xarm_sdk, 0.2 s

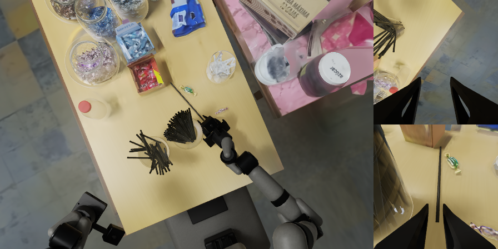R 471 -121 14, 78 31 -54, 37 -93 0, 23. L 356 274 325, 5 3 -100, -57 82 -1, 47. Camera 435 -41 1282, 3 -2 -100, -38 -92 0
right.set_servo_cartesian([471.3, -121.3, 14.2, 179.7, -57.0, 22.0])
right.set_gripper_position(218)
left.set_servo_cartesian([355.9, 273.7, 325.3, -179.4, 3.4, -145.0])
left.set_gripper_position(448)

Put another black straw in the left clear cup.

right.set_servo_cartesian([470.7, -122.4, 7.3, 179.5, -56.4, 22.1])
right.set_gripper_position(226)
left.set_servo_cartesian([356.1, 273.7, 325.3, -179.4, 3.4, -145.0])
left.set_gripper_position(454)
